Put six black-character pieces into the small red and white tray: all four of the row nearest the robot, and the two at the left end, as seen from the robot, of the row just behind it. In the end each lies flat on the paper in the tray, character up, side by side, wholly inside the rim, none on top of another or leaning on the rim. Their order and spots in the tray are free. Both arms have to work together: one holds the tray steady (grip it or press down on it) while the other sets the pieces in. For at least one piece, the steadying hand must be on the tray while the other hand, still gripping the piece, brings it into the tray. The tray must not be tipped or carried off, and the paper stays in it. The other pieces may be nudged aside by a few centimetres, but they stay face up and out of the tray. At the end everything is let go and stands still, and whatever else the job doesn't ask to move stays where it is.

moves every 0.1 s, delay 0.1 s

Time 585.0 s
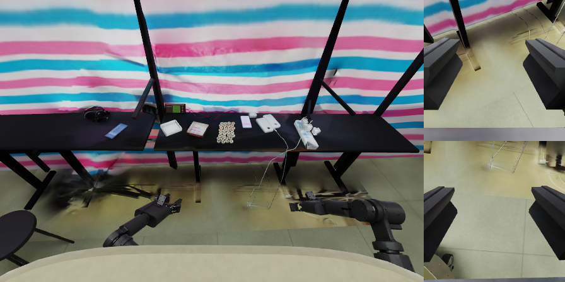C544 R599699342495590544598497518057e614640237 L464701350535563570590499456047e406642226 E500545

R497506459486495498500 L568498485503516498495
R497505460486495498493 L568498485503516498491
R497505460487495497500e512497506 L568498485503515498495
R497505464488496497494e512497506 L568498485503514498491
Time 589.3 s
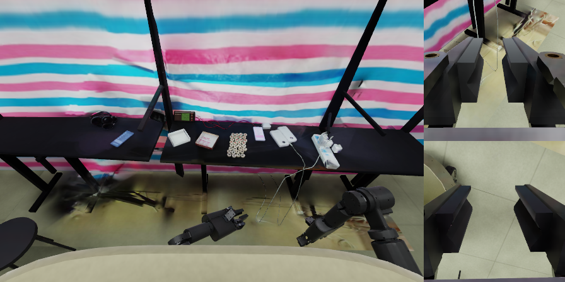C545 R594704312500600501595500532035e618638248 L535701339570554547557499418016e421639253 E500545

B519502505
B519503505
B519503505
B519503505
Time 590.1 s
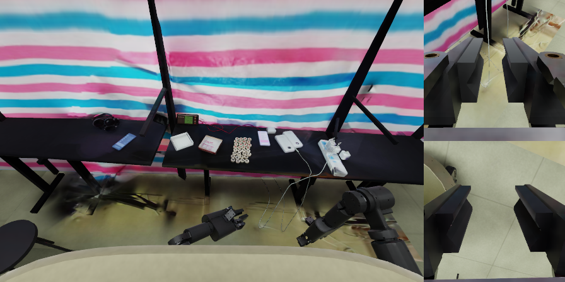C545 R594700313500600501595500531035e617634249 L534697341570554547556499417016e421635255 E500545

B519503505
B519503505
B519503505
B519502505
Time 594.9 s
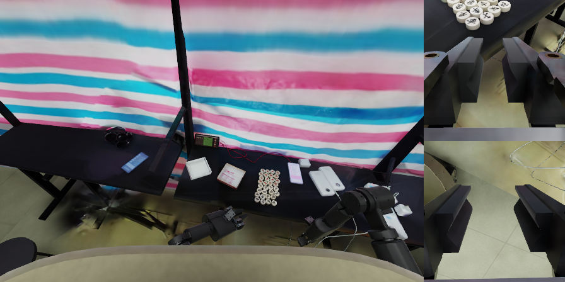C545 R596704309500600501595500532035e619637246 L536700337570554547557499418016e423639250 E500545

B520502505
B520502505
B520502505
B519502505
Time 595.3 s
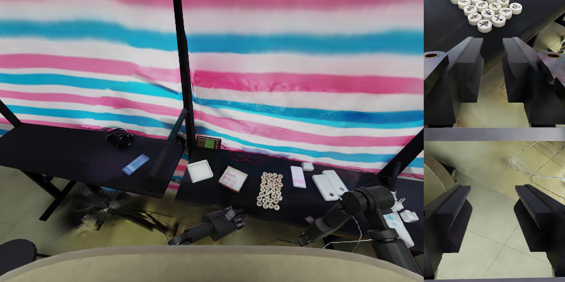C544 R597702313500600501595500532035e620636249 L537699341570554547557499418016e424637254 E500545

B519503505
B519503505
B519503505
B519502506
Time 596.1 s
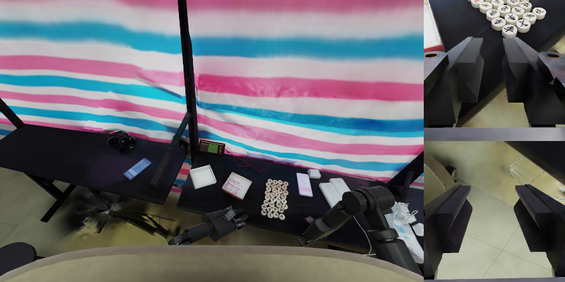C545 R596703312500600501595500532035e620636248 L536699339570554548557499418016e423637252 E500545

B519502505
B519503505
B519503505
B519503505
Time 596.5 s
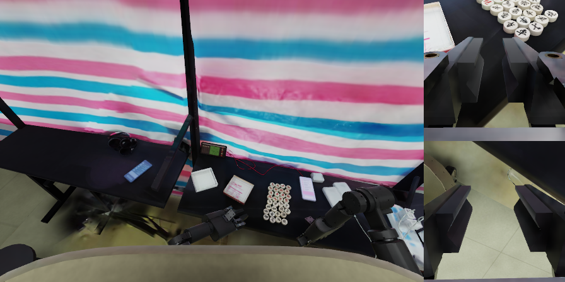C545 R601700309500600501595500532035e624634245 L541697336570554547556499417016e428635250 E500545

B519502505
B519502505
B519502505
B519502505
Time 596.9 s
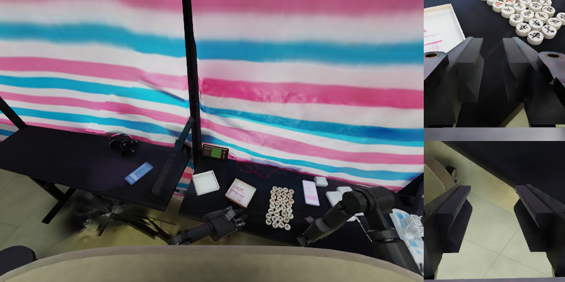C545 R596704309500600501595500531035e619637245 L536700337570554547556499417016e422639251 E500545

B519503505
B519503505
B519503505
B519502505
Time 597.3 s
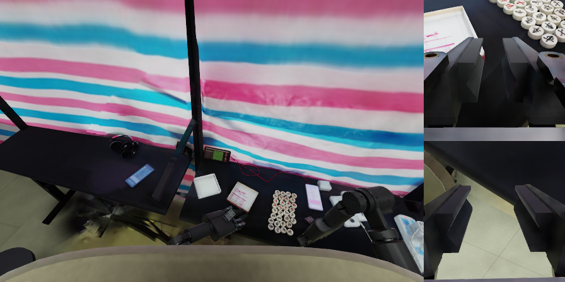C546 R595708305500600501595500532035e619642242 L535705332570554548557499418016e422643246 E500545

B519502505
B519502505
B519502505
B520502505
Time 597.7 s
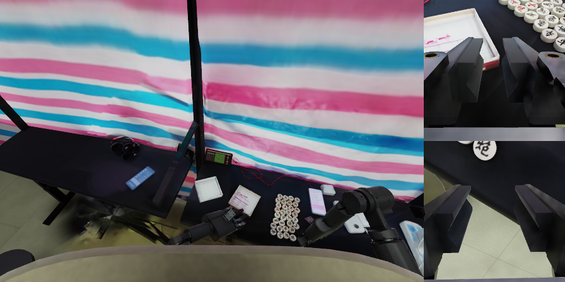C545 R594701312500600501595500532035e617634249 L534698340570554547557499418016e421636253 E500545

B520502505
B520503505
B519503505
B519503505
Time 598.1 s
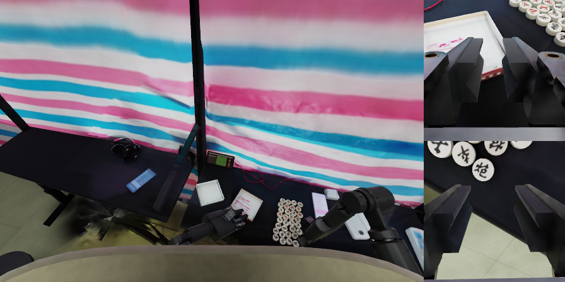C545 R593702311500600501595500532035e617636247 L534699338570554547557499418016e421637252 E500545

B519502505
B519502505
B519502505
B519502505
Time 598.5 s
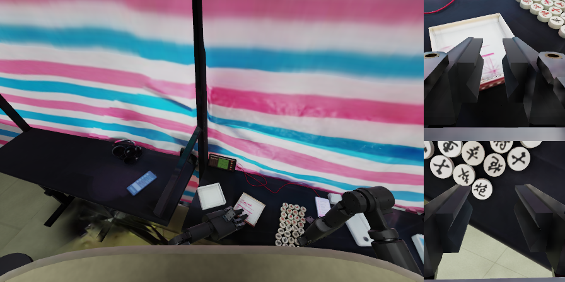C545 R595703309500600501595500531035e618637245 L535700337570554547556499417016e422638252 E500545

B519502505
B514502504
B509501502
hold
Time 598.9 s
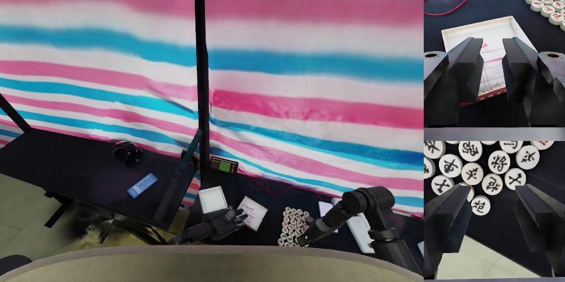C544 R594699314500600501595500531035e617633250 L535696342570554547556499417016e421634257 E500545

hold
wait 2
R500503491500496500500 L495504503
R500506482500491500500 L489509506500499501500
R501514470500486500500 L485514509
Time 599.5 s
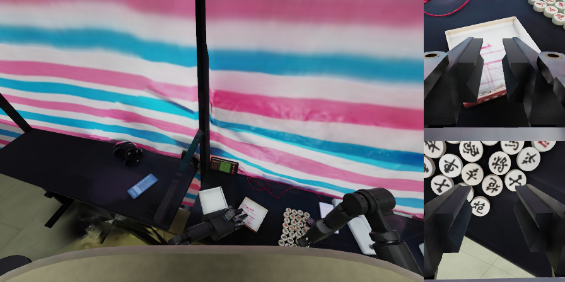C544 R595701310500600501593500537035e620632246 L533698343570554547556499417016e420634258 E500545

R503520463500484500500 L484516509
R504522474499487500500e522492479 L490513507
R503522489499490499500e516493494 L497510504
R502513498500494499500 L500505502
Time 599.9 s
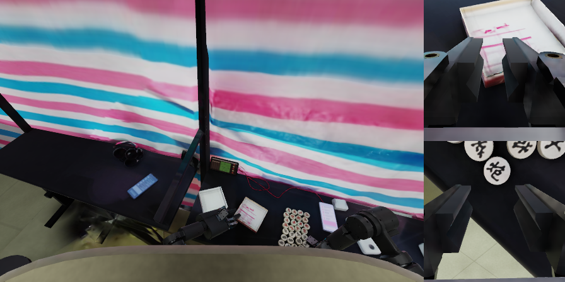C544 R596709299500600500584500555035e626631237 L529704345570554547556500417016e418634259 E500545

R501504499
hold
hold
hold
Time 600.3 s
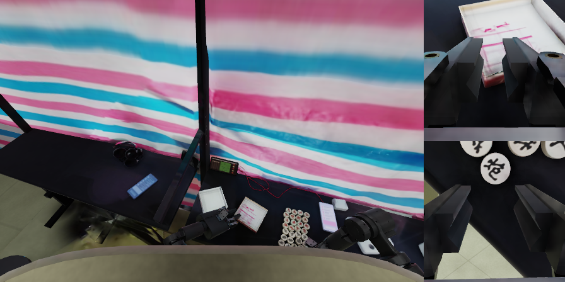C544 R596711299500600500583500556035e627630237 L529704346570554547556500417016e420634259 E500545

R499504504 L504503498500499500500
R497508507500500501500 L507507496500498500500
R498510505 L505507498
R499511500 L501506501
R498507503 L500504500
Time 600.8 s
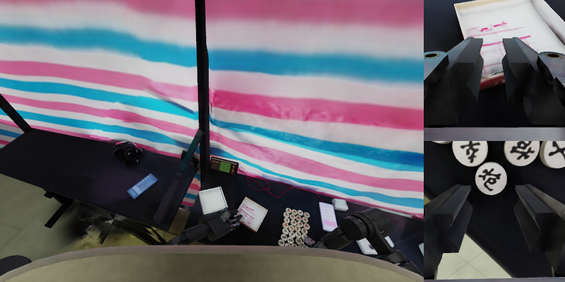C544 R595715301500600500583500556035e626630239 L530707345569554548558500418016e423633257 E500545

R496504507e501499509 L499504499
R495502508e502499510 L499504498
R495500507 L498505497
R497500504 L498503498
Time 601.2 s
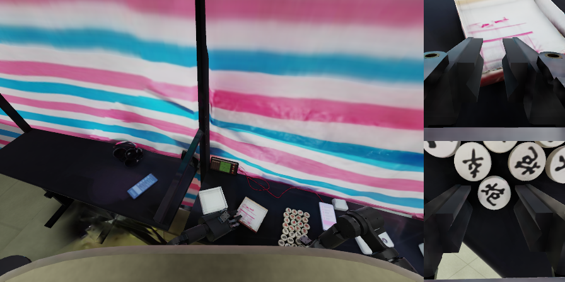C544 R593715304500600501583500556035e626631241 L530707345569553549558500418016e424633257 E500545

hold
hold
hold
R500501500500500500476
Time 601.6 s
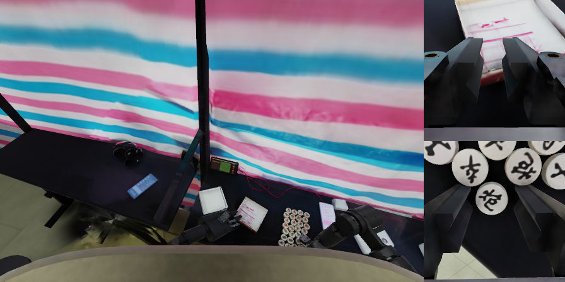C544 R593716304500600500583500556031e626631242 L530707345569553549558500418016e424633257 E500545

R499502501500500500476
R500501501500500500485
R500500500500500500493
R501492500500500500493
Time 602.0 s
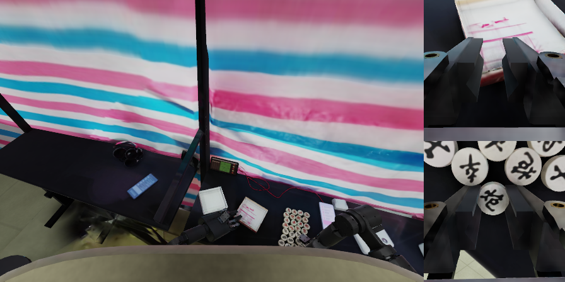C544 R593715304500600501583500556019e626630243 L530707345569553549558500418016e424633257 E500545

R502484501500501500493
R495477505e508496512
R489473509e504497518
R478481521500506500490
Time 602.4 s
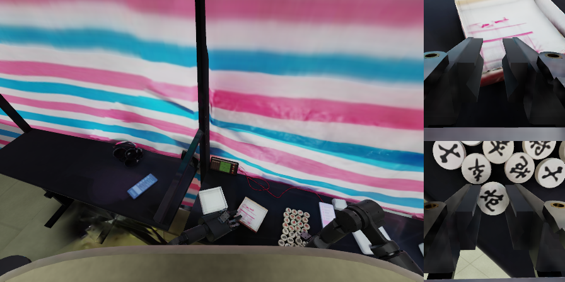C544 R590706307500600500585500553019e622631248 L530707345569553549558500418016e424633257 E500545

R469490531500515500490
R462494537501527500490
R461495539501536500490
R459495539500541501490
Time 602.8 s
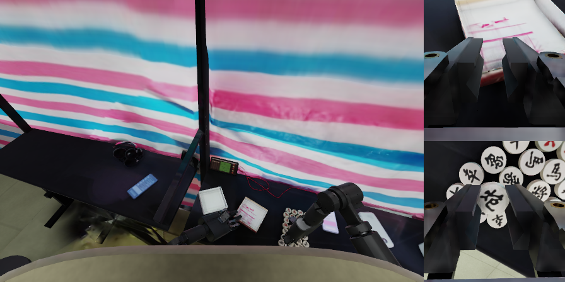C544 R576704323500600501599500511019e604632260 L530707345569553549558500418016e424633257 E500545

R459496539500544501490
R459496539501541500490
R459495538501538500490
R461497535500529500490
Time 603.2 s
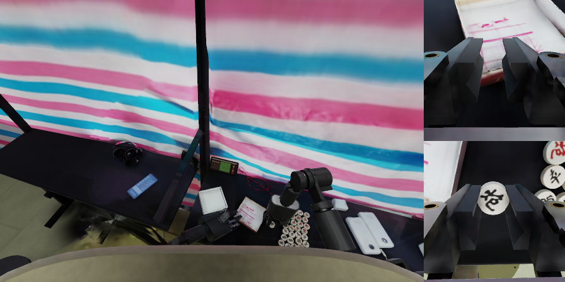C544 R559703338501600501588500452019e582628272 L530707345569553549558500418016e424633257 E500545

R464499533500520501490
R476508524500509501490
R486517513e499491515
R496522505e507497508
